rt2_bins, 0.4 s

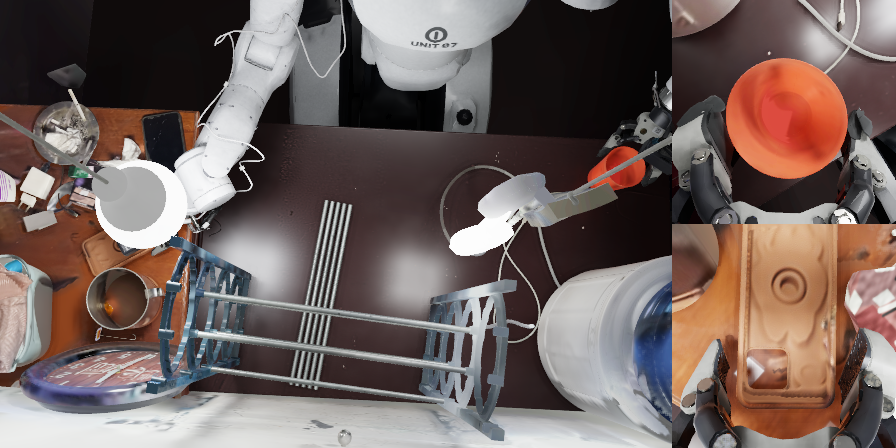R 418 -531 18, 33 -63 -70, -84 -54 9, 95. L 245 419 59, 61 -36 -70, -50 -86 1, 87. Camera 584 -132 1333, -15 -1 -99, -5 100 0

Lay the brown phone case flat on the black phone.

0 128 128 127 128 129 128 129 134 45 131 124 122 50 79
